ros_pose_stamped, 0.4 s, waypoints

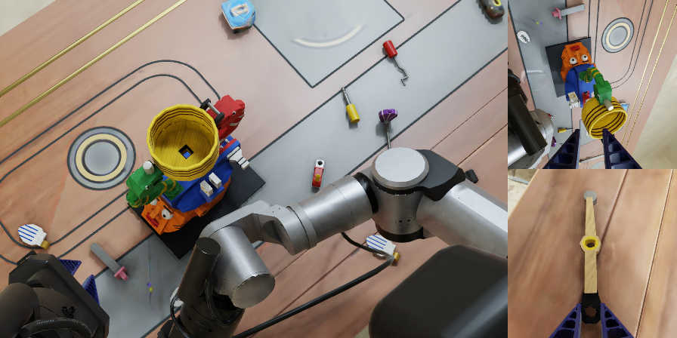R 263 243 20, -25 66 -71, 94 35 -1, 17. L 399 237 376, 40 -28 -87, 91 8 40, 21. Camera 142 183 1201, 26 -21 -94, -63 -78 0
right_pose: {position: {x: 0.2626, y: 0.2435, z: 0.0202}, orientation: {x: -0.529, y: -0.758, z: -0.214, w: 0.317}}
right_gripper: {position: 0.0173}
left_pose: {position: {x: 0.3990, y: 0.2367, z: 0.3764}, orientation: {x: 0.678, y: 0.690, z: 0.042, w: 0.249}}
left_gripper: {position: 0.0208}

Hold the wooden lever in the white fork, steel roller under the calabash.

right_pose: {position: {x: 0.2533, y: 0.2300, z: 0.0551}, orientation: {x: -0.559, y: -0.742, z: -0.214, w: 0.303}}
right_gripper: {position: 0.0000}
left_pose: {position: {x: 0.4137, y: 0.1862, z: 0.3879}, orientation: {x: 0.710, y: 0.639, z: 0.067, w: 0.289}}
left_gripper: {position: 0.0202}
